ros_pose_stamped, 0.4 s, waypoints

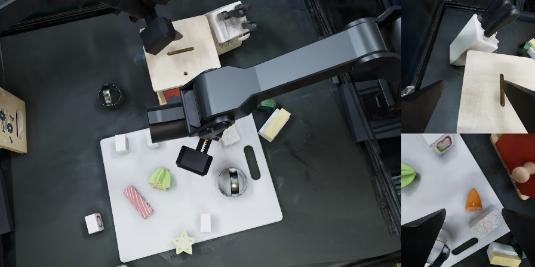R 33 -60 65, 9 4 -100, 82 -57 5, 86. L 265 -44 145, 2 -60 -80, -99 -11 6, 86. Camera -119 -11 704, 23 -6 -97, -25 -97 0
right_pose: {position: {x: 0.0331, y: -0.0602, z: 0.0650}, orientation: {x: 0.886, y: 0.462, z: 0.049, w: 0.004}}
right_gripper: {position: 0.0857}
left_pose: {position: {x: 0.2652, y: -0.0442, z: 0.1453}, orientation: {x: 0.713, y: -0.626, z: 0.215, w: 0.229}}
left_gripper: {position: 0.0859}

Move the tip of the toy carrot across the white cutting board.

right_pose: {position: {x: 0.0341, y: -0.0601, z: 0.0549}, orientation: {x: 0.885, y: 0.464, z: 0.049, w: -0.003}}
right_gripper: {position: 0.0418}
left_pose: {position: {x: 0.2656, y: -0.0437, z: 0.1459}, orientation: {x: 0.713, y: -0.626, z: 0.217, w: 0.228}}
left_gripper: {position: 0.0860}
